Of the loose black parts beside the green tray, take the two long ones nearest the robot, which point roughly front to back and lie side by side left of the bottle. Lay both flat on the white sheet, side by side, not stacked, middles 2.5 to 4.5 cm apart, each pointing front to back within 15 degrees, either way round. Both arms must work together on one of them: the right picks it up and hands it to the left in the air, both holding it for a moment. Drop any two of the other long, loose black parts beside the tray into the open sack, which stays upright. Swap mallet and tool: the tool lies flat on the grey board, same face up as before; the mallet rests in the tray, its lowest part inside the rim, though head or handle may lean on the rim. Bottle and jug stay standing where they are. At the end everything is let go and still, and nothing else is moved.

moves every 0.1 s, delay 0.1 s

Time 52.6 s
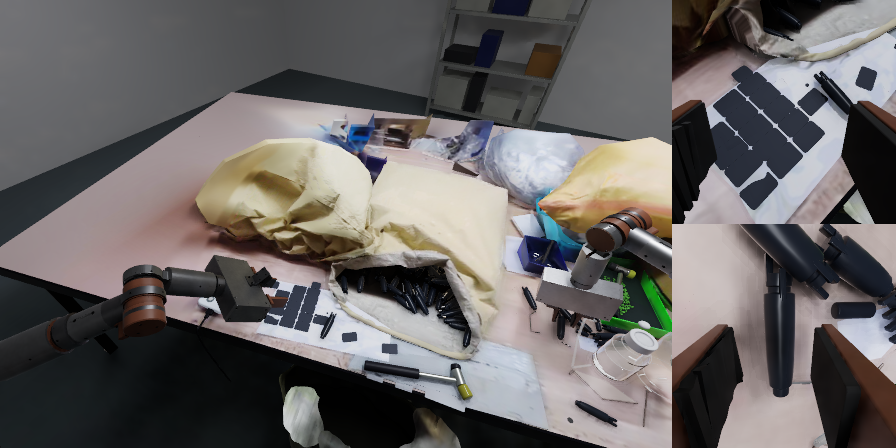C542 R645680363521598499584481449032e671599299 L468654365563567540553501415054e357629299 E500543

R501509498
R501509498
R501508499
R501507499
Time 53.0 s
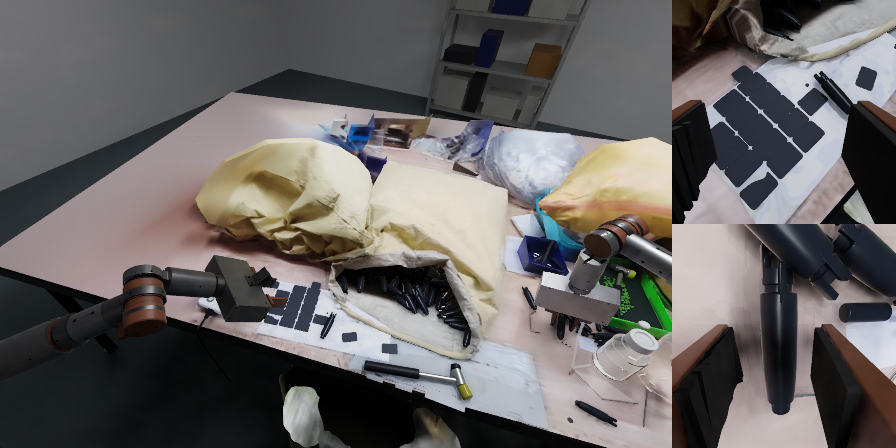C542 R645683363521598499584481449032e671600299 L468654365563567540553501415054e357629299 E500543

R501505499
R501504499
R500502500500499500469
R500501500500499500469
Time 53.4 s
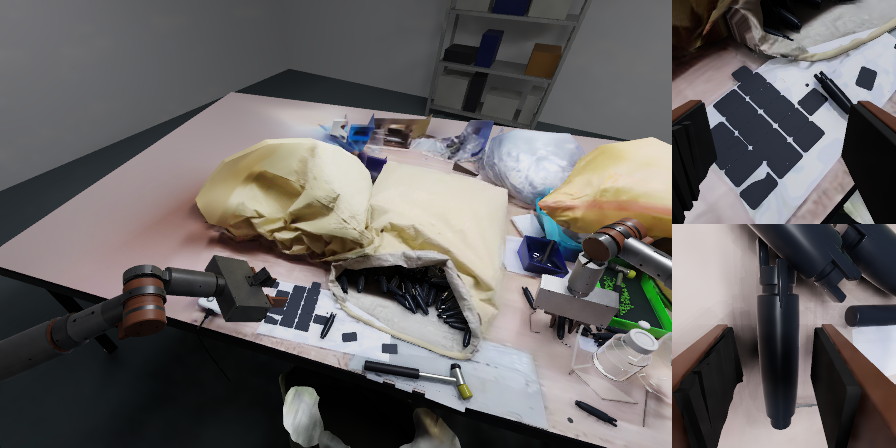C542 R645685362521598499584481449018e670601298 L468654365563567540553501415054e357629299 E500543

R500500500500500500483
R501500500500500500483
R500500500500500500483
R499499497
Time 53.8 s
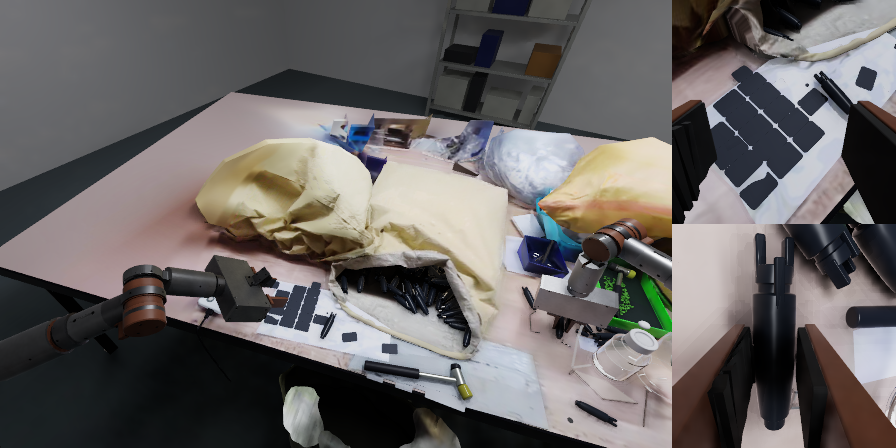C542 R645685362521598499584481449018e671601298 L468654365563567540553501415054e357629299 E500543

R499499494
R497499491
R496498489
R497487496
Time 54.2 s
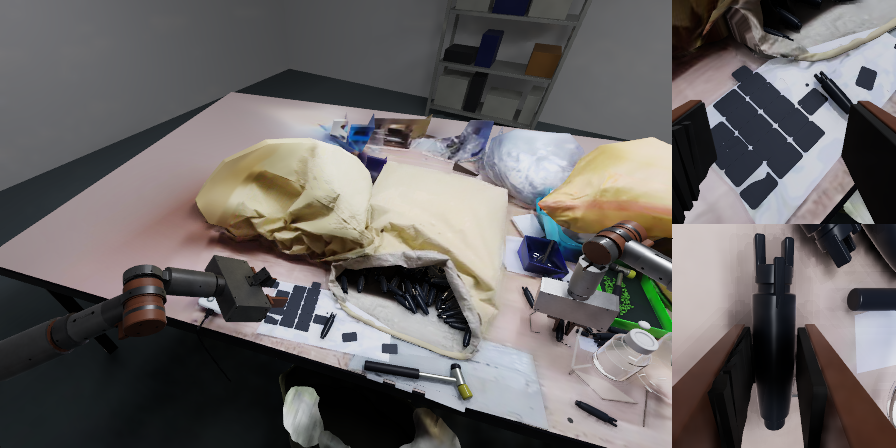C542 R644685359521598500584482449018e672599298 L468654365563567540553501415054e357629299 E500543

R499476503
R499464504
R499456502
R488460496501500501490
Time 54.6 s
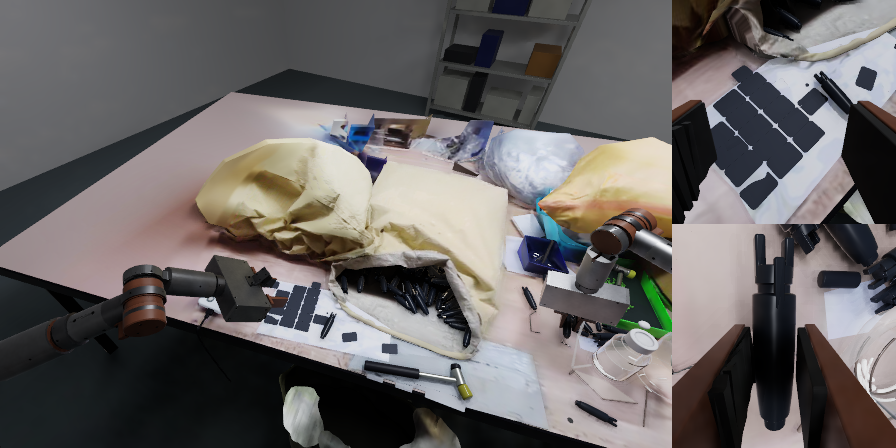C542 R644672358521598498584480450018e674595298 L468654365563567540553501415054e357629299 E500543

R476465490502499502490
R468470487502498503490
R465473486501498503490
R466473486501498502490
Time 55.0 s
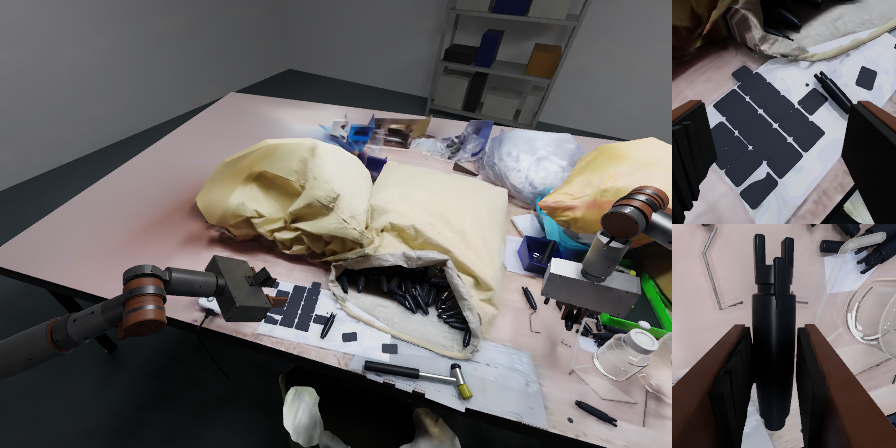C542 R630657352518598500586484451018e674592301 L468654365563567539553501415054e357629299 E500543

R466473486502498502490
R467474486502498503490
R468475487502498503490
R482485494
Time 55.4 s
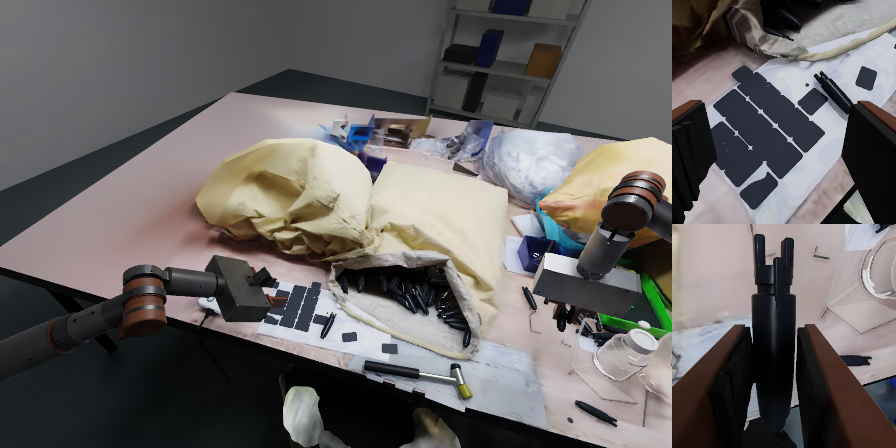C542 R618647346515599502587488452018e672592304 L468654365563567539553501415054e357629299 E500543

R495496500
hold
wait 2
R495502500499500501490e497502502
R482508502497500504490e490506507
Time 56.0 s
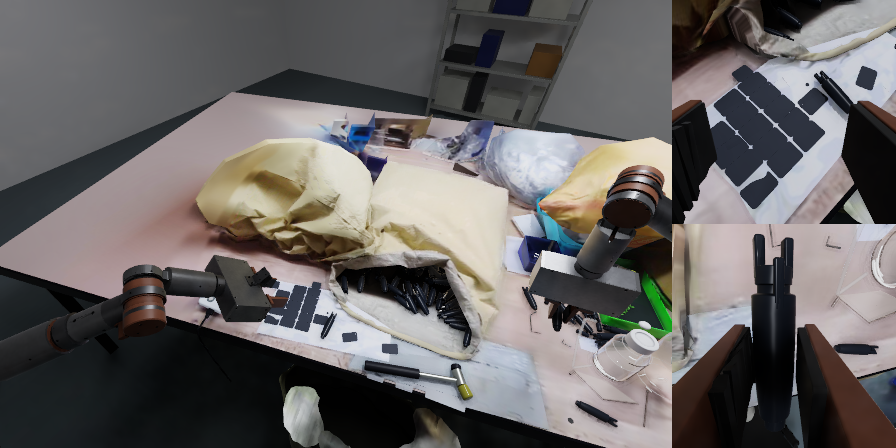C542 R616646346514599503588489453018e668593306 L468654365563567539553501415054e357629299 E500543

R463516504495500507490e481511514
R445522504494500509490e470515520
R429526504492500511490e461517525
R417528502491500511490e451515530
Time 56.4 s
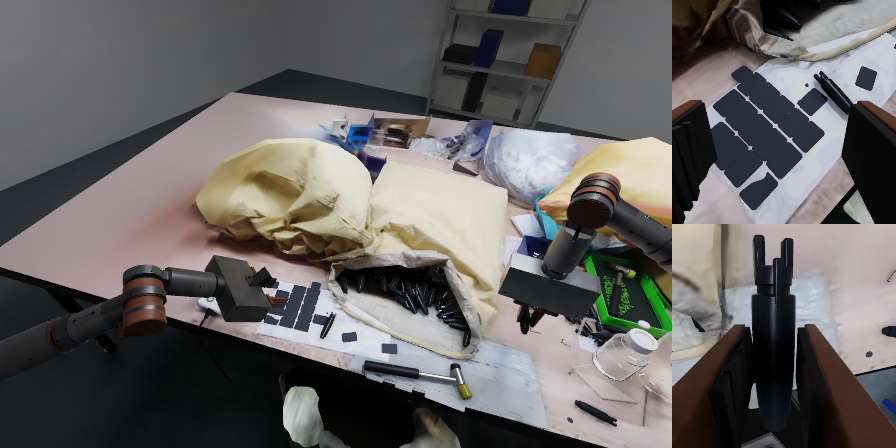C542 R595656347501600493588496453018e657597314 L468654365563567539553501415054e357629299 E500543

R409528498491499509490e442511533
R405526495491497507490e434506534
R404525493493497504490e428499533
R408523492497497500490e423491530
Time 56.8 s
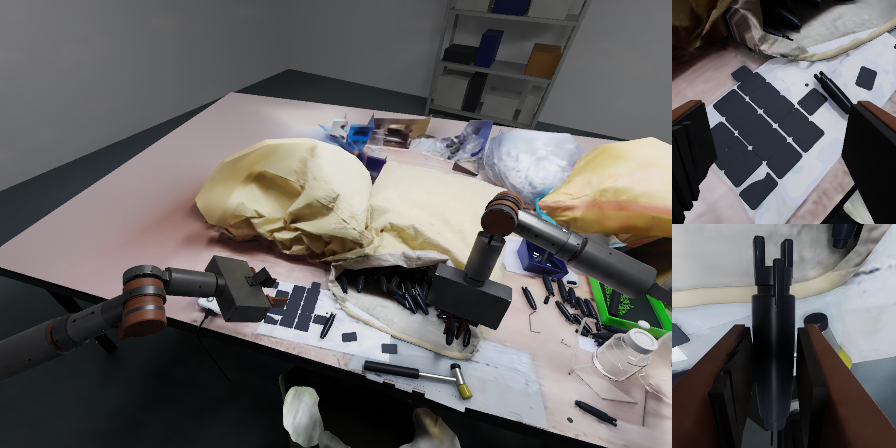C542 R555668345491598480589499455018e631600326 L468654365563567539553501415054e357629299 E500543

R416520495501496497490e422483525
R426517499504496496490e423477520
R436513506507497495490e426472513
R446509513511498494490e431470507
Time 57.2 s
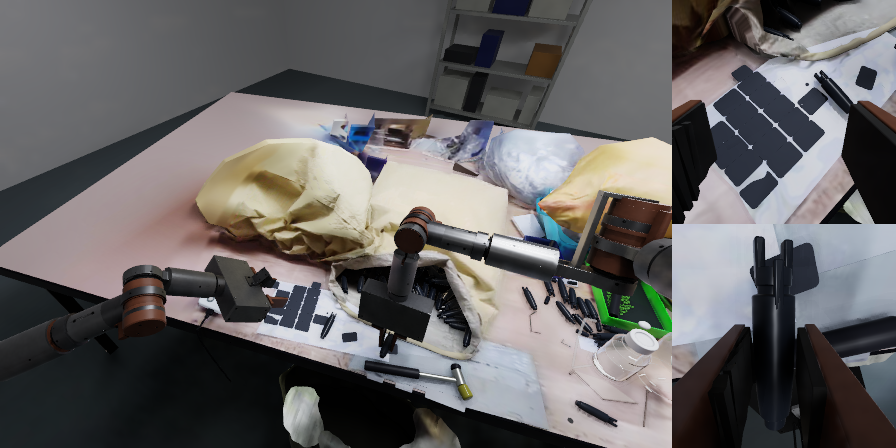C542 R524676345497599485591496458018e600592334 L467654365563567540553501415054e357629299 E500543

R454503519513498495490e438470502
R461497523513498496490e447472498
R469494523513499497490e456476495
R477493518510499498490e469481495
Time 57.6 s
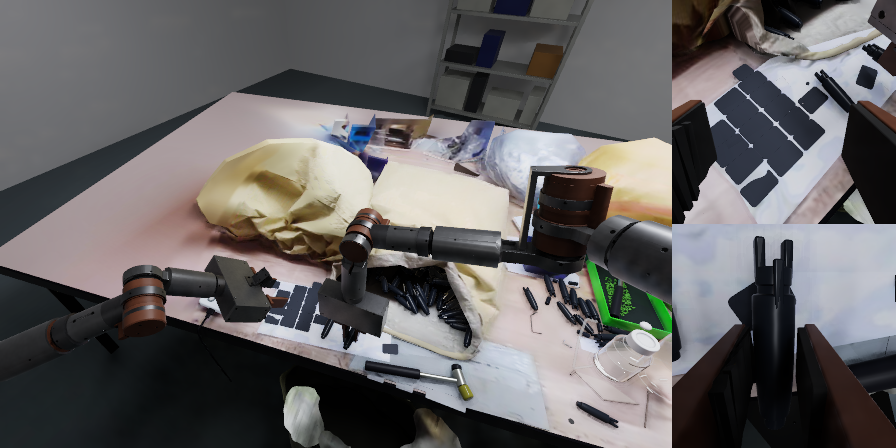C542 R507677353503600504591498459018e579582334 L467654365563567540553501415054e357629299 E500543

R487495511506499499490e481489496
R495497505e493496498
hold
hold
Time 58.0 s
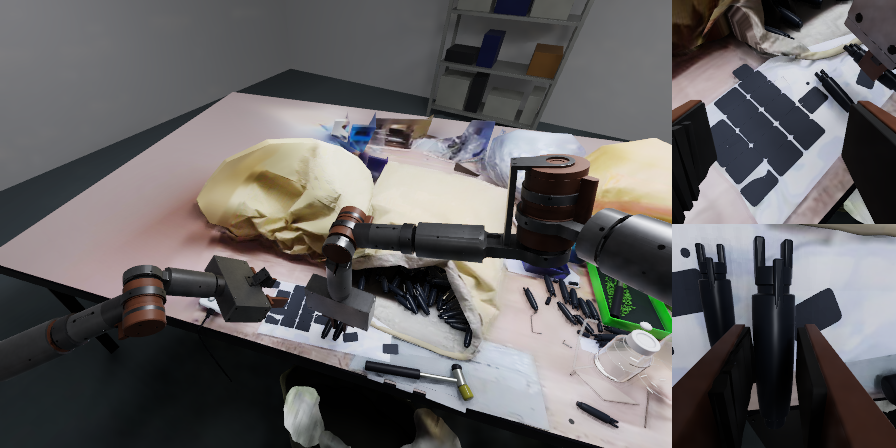C542 R504675356504600509592500460018e572578333 L467654365563567539553501415054e357629299 E500543

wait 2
R500505501
R499509503
R500509504
R500508503
R500508502
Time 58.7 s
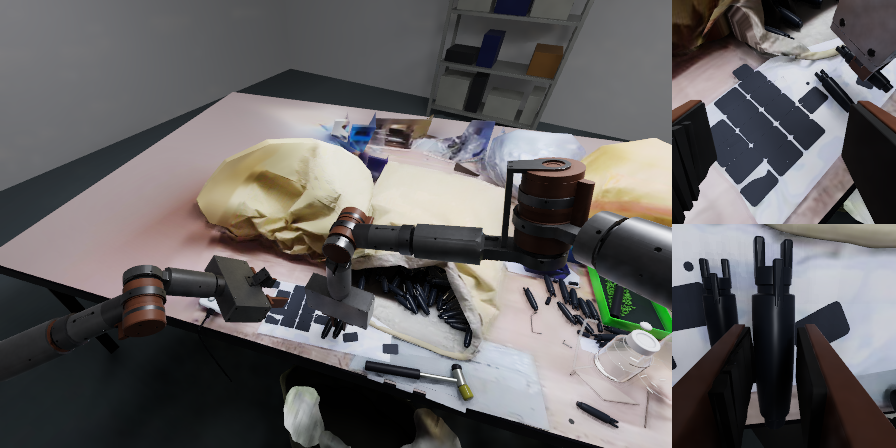C542 R504678358504599510591500459018e571579332 L467654365563567539553501415054e357629299 E500543

R501508501
R501508501
R501509500
R501508499
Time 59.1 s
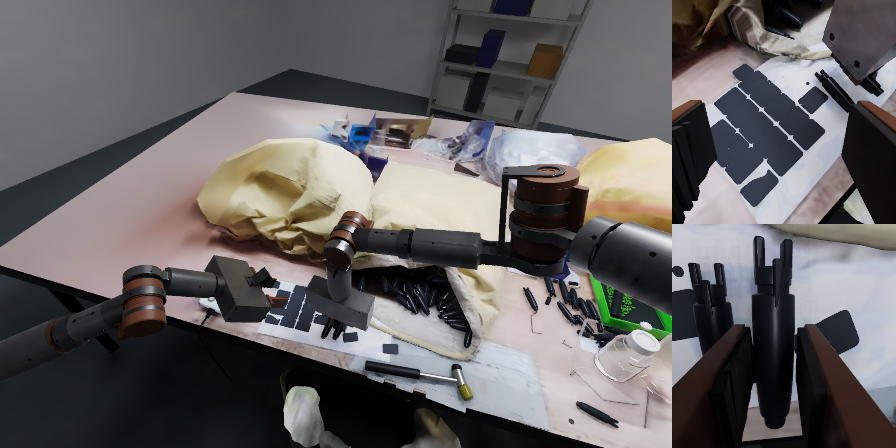C542 R504681359504599509591500459018e571581331 L467654365563567539553501415054e357629299 E500543

R500507499
R500505500e499509497
R500503500e500509497
R499502498499500500514
